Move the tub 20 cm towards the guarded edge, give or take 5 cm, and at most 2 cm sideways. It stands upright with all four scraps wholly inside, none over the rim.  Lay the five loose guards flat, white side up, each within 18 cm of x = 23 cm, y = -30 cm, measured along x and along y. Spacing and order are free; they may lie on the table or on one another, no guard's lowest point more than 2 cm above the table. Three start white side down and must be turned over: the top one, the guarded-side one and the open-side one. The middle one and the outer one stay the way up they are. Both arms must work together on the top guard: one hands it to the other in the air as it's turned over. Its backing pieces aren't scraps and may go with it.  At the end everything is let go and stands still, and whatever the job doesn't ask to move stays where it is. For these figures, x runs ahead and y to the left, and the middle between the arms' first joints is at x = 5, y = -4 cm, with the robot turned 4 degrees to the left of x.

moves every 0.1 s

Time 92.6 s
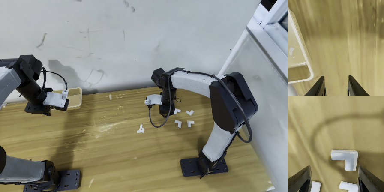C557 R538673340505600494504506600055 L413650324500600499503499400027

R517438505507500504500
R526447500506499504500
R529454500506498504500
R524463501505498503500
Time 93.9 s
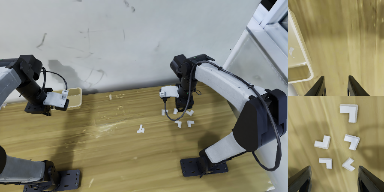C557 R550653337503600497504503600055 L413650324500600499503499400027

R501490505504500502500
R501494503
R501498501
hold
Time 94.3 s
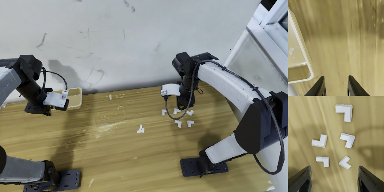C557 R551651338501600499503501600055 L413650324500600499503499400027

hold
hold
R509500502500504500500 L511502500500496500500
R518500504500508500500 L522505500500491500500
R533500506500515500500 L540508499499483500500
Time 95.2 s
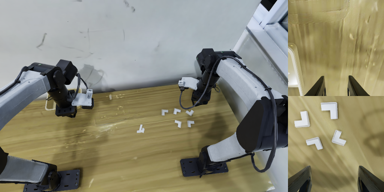C557 R571650343501600501534499594055 L438656324499600499526499404027

R528505501497512500500 L571514497499459500500
R517505501498508500500 L571513498499458500500
R512505501498506500500 L572510501501457500500
R505505501498503500500 L574506505503457500500
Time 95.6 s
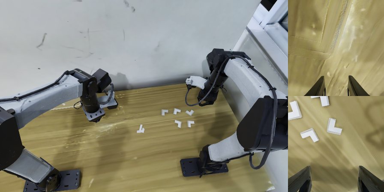C557 R577650343501600501543499590055 L461662322497600496557499418027

R502505501 L575506505503458499500
R500505501 L575507505503459499500
R500505501 L576507504503459499500
R500505501 L576507503503460499500
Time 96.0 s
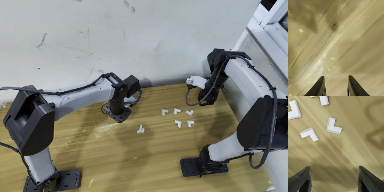C557 R577650343501600500543499590055 L485667323496600497582501443027

R500505501 L576507502503460499500
R500503501 L566512501502466499500
L556517500502472500500
L534521499501481500500
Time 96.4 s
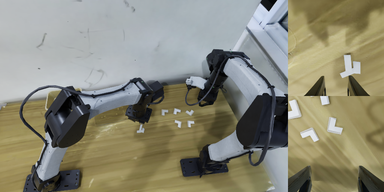C557 R577651343501600499543501590055 L506674324497600497595502469027

L518523499502488500500
L509516500502494500500
L503514497501497501500
L501511496
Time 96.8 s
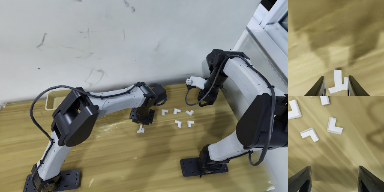C557 R577651343501600499543501590055 L509679325499600498597500477027

L500507495
L501504496
L502503496
L502502497
L502502497
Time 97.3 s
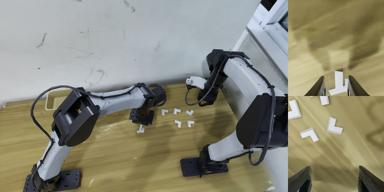C557 R577651343501600499544501590055 L508680324499600498597501477027

L502502497
L501502498
hold
hold
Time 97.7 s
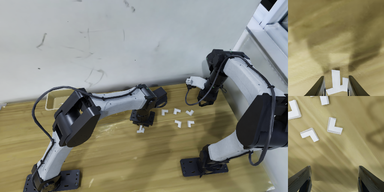C557 R577651343501600499544501590055 L509680323498600498597501477027

hold
L499503502501500501495
L499506503501499501495
L498507503
L498508503
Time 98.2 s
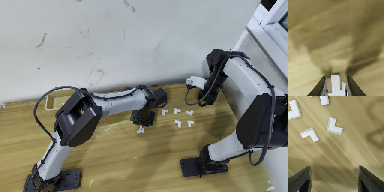C557 R577651343501600499544501590055 L509682324498600498597502477023

L499508502
L498507501
L496506500
L495504500
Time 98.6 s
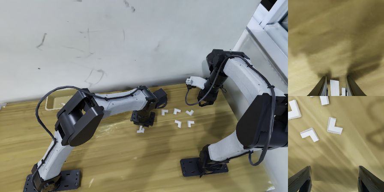C557 R577651343501600499544501590055 L510683324498600498597502477023

L495504500
L495504500
L495504500
L495504500
L495504500
L495504500
L495504500
L495504500500500501495
L495504500500500501495
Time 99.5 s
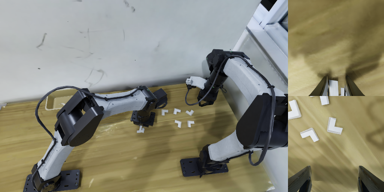C557 R577651343501600499544501590055 L510683324499600498597501477020

L494504500500500501494
L494504500500500501494
L494504500500499502494
L494504499499499502495
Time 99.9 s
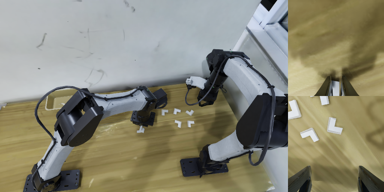C557 R577651343501600499544501590055 L510683325499600499597501477012

L494504499499500501495
L494504499499500501495
L494504499499500502495
L494504499499500502495
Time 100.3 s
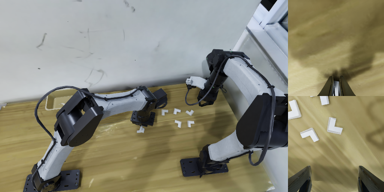C557 R577651343501600499544501590055 L510683325499600499597501478008

L494504499499500502495
L494504499499500502507
L494504499
L494504499
L494504499
L494504499
L495504499
L495504499
L495504499
L498492501
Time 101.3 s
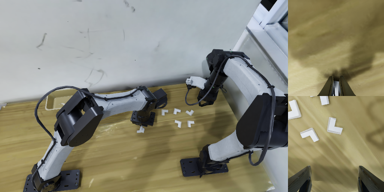C557 R577651343501600499544501590055 L510683324499600499597501478008

L501481502
L492466510501505501500
L488453519504510498500
L465455523506518498500
